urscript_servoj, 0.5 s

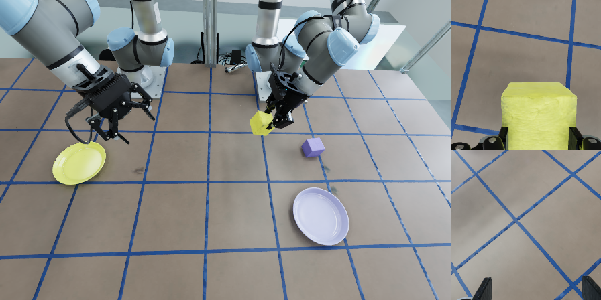R joints 84 -94 109 -114 -65 -53, 507 -174 278, 16 39 -91, 77 -62 -13, 88. L joints -79 -76 -129 -66 67 91, 390 206 190, 3 -39 -92, -99 -15 3, 51. Camera 814 21 708, -50 6 -86, 2 100 6
servoj([1.4738, -1.6488, 1.9050, -1.9918, -1.1408, -0.9312]) # right
rq_move(0) # right
servoj([-1.3736, -1.3228, -2.2449, -1.1567, 1.1709, 1.5914]) # left
rq_move(105) # left

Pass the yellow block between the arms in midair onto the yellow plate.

servoj([1.4961, -1.6315, 2.0078, -1.9516, -0.8216, -1.5452]) # right
servoj([-1.5948, -1.5968, -2.1397, -0.9020, 0.8302, 1.4759]) # left
rq_move(223) # left
